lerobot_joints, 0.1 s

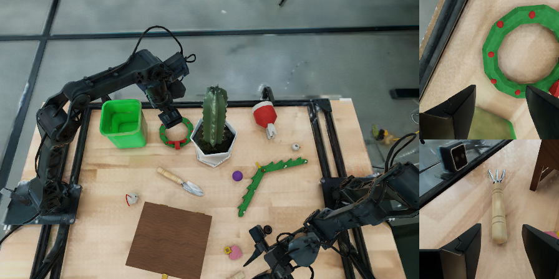R joints 36 104 19 60 6 4, -206 -134 47, -44 79 -42, 88 48 -2, 35. L joints 42 128 113 -74 0 11, 284 127 95, 1 -1 -100, -86 -50 0, 41. Camera -149 -7 843, 40 -2 -91, -3 -100 1
{"right_j1.pos": 35.8, "right_j2.pos": 103.7, "right_j3.pos": 19.2, "right_j4.pos": 59.7, "right_j5.pos": 5.7, "right_j6.pos": 4.0, "right_grip.pos": 44, "left_j1.pos": 41.9, "left_j2.pos": 128.5, "left_j3.pos": 112.6, "left_j4.pos": -74.1, "left_j5.pos": 0.0, "left_j6.pos": 11.3, "left_grip.pos": 52}

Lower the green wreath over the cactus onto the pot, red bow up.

{"right_j1.pos": 35.8, "right_j2.pos": 103.7, "right_j3.pos": 19.2, "right_j4.pos": 59.7, "right_j5.pos": 5.7, "right_j6.pos": 4.0, "right_grip.pos": 45, "left_j1.pos": 43.0, "left_j2.pos": 132.3, "left_j3.pos": 114.5, "left_j4.pos": -72.5, "left_j5.pos": 0.0, "left_j6.pos": 7.1, "left_grip.pos": 53}
